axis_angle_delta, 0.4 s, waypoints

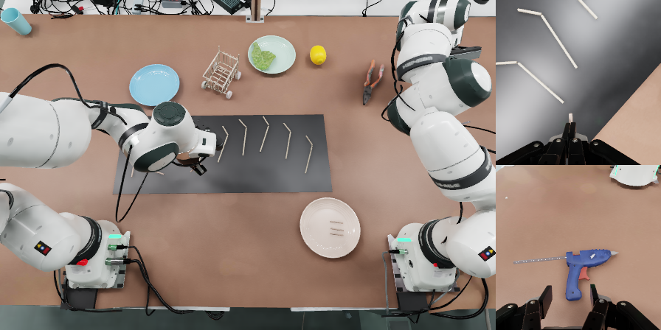R 527 -657 93, -66 -15 -74, -22 98 0, 54. L 241 213 92, 2 0 -100, -75 -66 -1, 3. Camera -105 33 1017, 36 0 -93, 1 -100 0

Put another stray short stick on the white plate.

right position: 0.0 0.0 0.0; gripper: 5.4
left position: -7.0 -16.7 -0.2; rotation: 0.01 0.07 -1.00 19.3; gripper: 0.0
